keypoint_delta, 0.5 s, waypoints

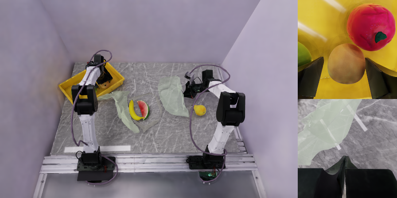R 262 904 569, -74 61 26, 51 27 82, 0. L -284 928 662, -19 91 36, 79 -8 61, 78. Camera 970, 3 86 51, 100 -4 0

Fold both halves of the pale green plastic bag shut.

R500500500500500500500500500 L504415469505497495516497528
